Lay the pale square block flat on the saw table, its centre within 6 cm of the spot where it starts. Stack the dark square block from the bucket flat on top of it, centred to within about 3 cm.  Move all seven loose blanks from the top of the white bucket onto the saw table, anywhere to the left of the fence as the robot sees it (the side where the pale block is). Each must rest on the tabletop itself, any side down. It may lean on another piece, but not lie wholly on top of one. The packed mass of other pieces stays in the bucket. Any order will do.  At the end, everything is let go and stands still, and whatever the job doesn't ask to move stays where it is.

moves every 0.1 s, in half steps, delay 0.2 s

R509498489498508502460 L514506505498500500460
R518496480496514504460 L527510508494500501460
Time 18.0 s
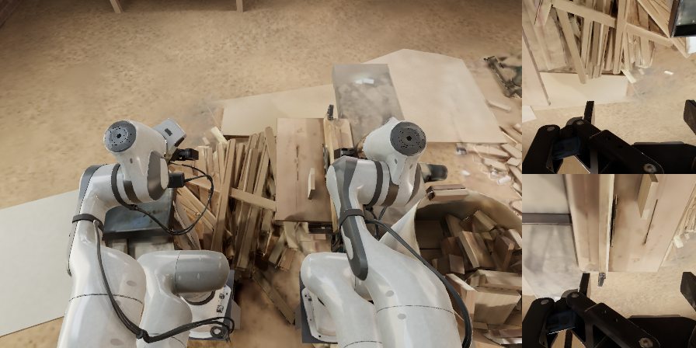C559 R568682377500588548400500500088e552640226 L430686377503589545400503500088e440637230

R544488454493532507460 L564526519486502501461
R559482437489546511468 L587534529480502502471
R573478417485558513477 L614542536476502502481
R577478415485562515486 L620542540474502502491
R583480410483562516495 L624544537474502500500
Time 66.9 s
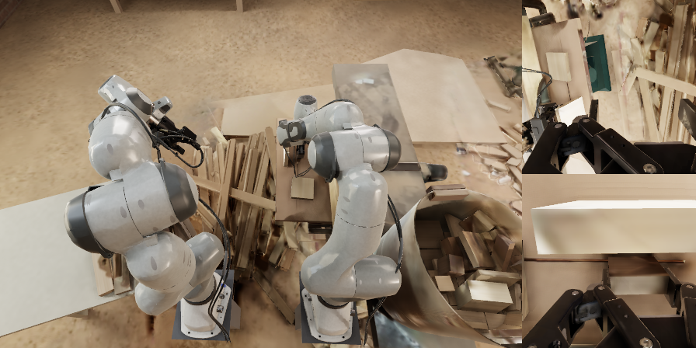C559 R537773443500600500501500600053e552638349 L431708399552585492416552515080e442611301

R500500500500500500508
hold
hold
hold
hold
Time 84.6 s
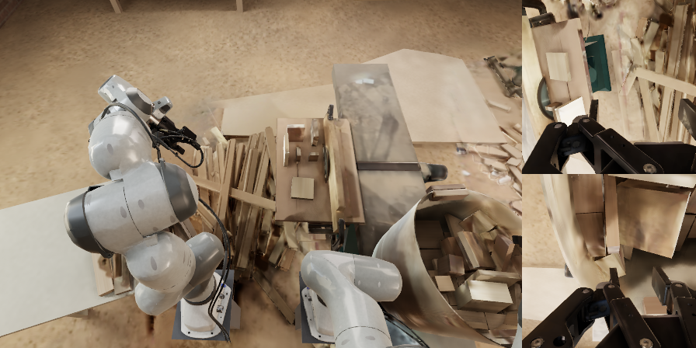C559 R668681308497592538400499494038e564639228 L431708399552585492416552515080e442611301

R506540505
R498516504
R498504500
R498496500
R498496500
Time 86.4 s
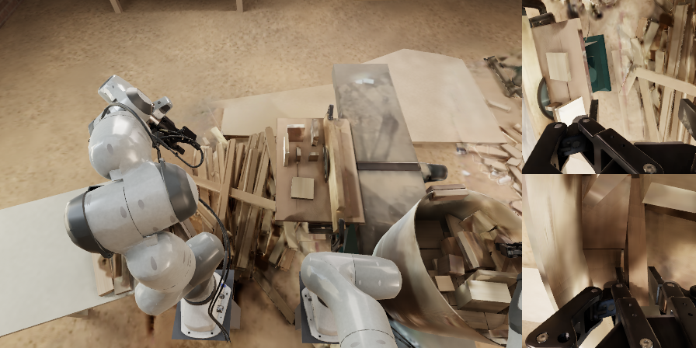C559 R671703312496592539401500490018e569643225 L431708399552585492416552515080e442611301

R502500500500500500484
R502500500500500500484
R501488506500500500484
R499474512
R496448520500498500490
R496432524498496498490
R497404530494490497490
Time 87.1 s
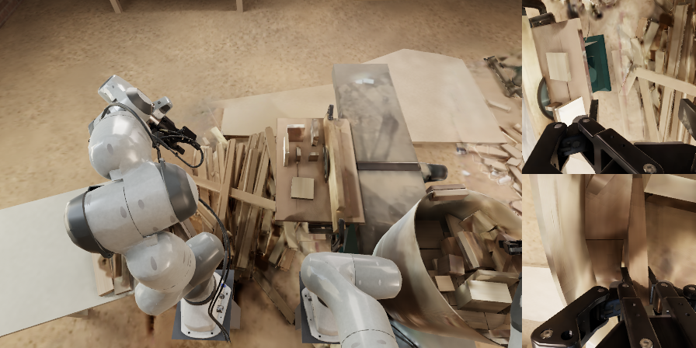C559 R671698315496592539401501489017e570641227 L431708399552585492416552515080e442611301

R495384535491486493490
R487372539491482491490
R477376538491482491490
R447406541489478489490
R422428545487474487490
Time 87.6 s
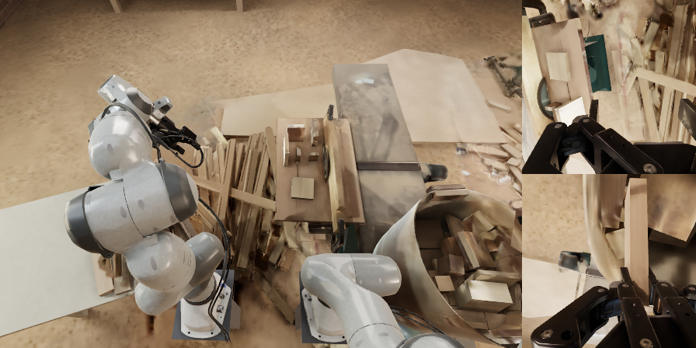C559 R669673323499594533403506478017e573636233 L431708399552585492416552515080e442611301

R389468544485472485490
R379490539484472483490
R371504535486472483490
R373502537486472483490
R373504537486472483490
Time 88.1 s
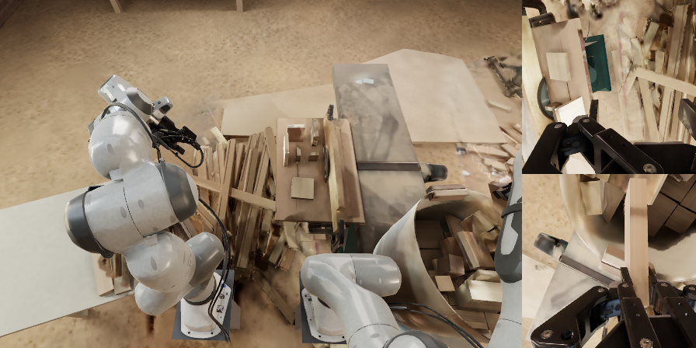C559 R644660335504598521413514453017e569633235 L431708399552585492416552515080e442611301

R373508541484474483490
R373520541487474485490
R375528539487472485490
R379544537487472485490
R383556536487474485490
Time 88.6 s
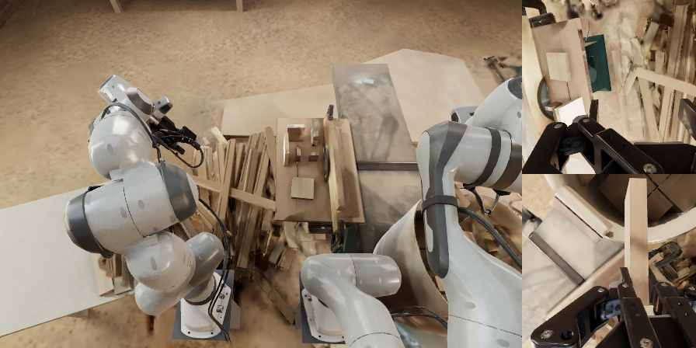C559 R608663346516598509434518427017e565635232 L431708399552585492416552515080e442611301

R391570538489476487490
R397578535489478487490
R404590532489478487490
R406596532489478487490
R410600532489480489490
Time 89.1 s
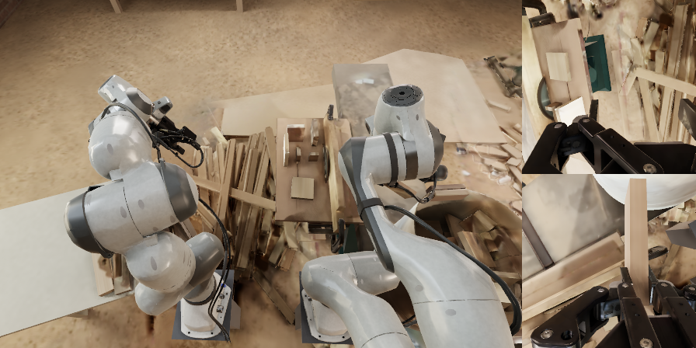C559 R583679354527596503453516413017e567633234 L431708399552585492416552515080e442611301

R412598530489480489490
R412598530489480489490
R412600530489480489490
R412600530489480489490
R412600532489480489490
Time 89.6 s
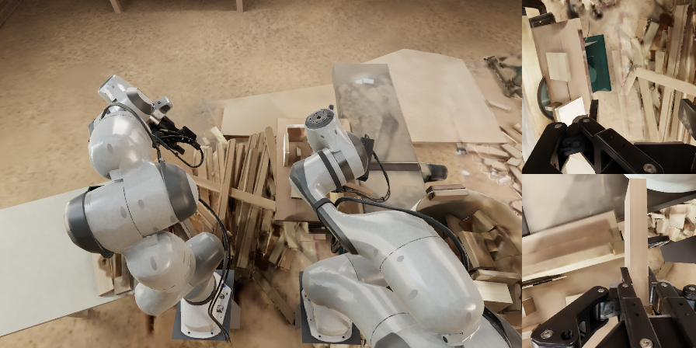C559 R559705362537593500474511404017e567623248 L431708399552585492416552515080e442611301

R418604529491482491490
R424606529491484491490
R438614523493486491490
R444620521493488493490
R459628518495490494490
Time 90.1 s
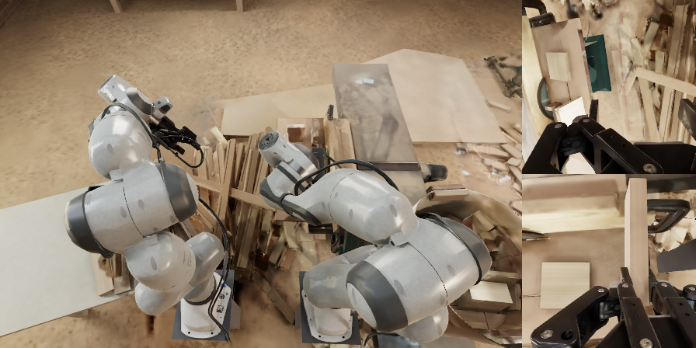C559 R537735369547588499493503400017e555612281 L431708399552585492416552515080e442611301

R471630515498492496490
R485622509
R494612505
R501574506
R500548504
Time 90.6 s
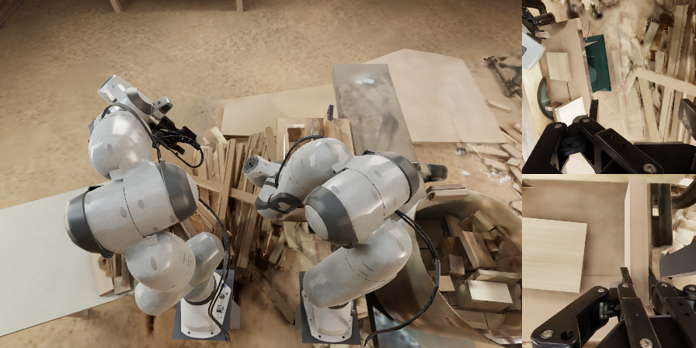C559 R530764371550587500499500400017e543614309 L431708399552585492416552515080e442611301

R500514502
R500504498
hold
hold
hold
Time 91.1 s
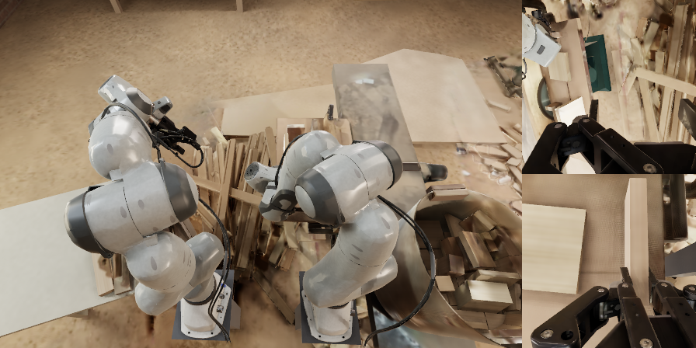C559 R530772372550587500499501400017e540618319 L431708399552585492416552515080e442611301

hold
R502508498
R502514498498500498490
R502518500
R500516502
R500510502
R500510500
R500506502
R500504502
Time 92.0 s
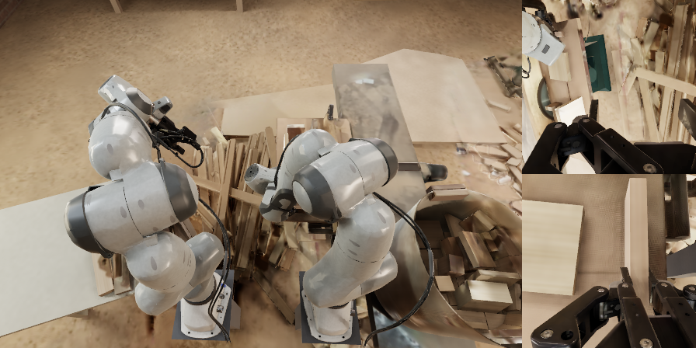C559 R530775371550586499499500400017e539619322 L431708399552585492416552515080e442611301

R498500502500500500529
R500502500500500500529
R500502500500500500528
R500502500500500500520
R500502500500500500511
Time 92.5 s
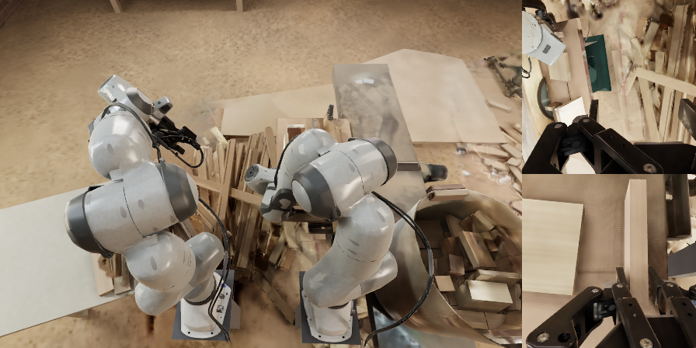C559 R530776372550587499499500400030e539620322 L431708399552585492416552515080e442611301

hold
hold
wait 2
R494488501
R486476501
R480438498
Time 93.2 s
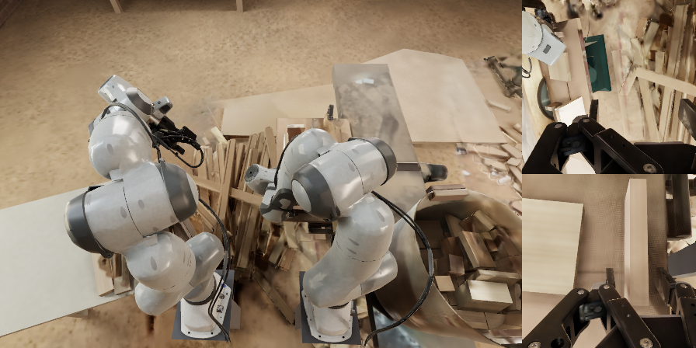C559 R530776372550587500499500400045e539619321 L431708399552585492416552515080e442611301

R480412496
R497382490500504500500
R515374485500506500500
R540376476502510498500
R552382469506514495500
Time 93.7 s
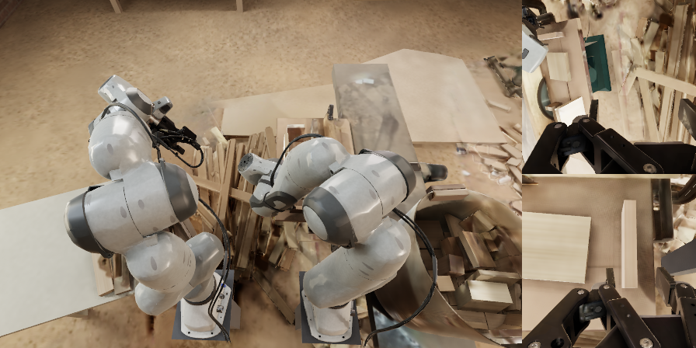C559 R527756372550586500497501400045e544614305 L431708399552585492416552515080e442611301

R569398460508520495500
R579406457510524495500
R588412452511526493500
R588416452513526493500
R588416452513528493500
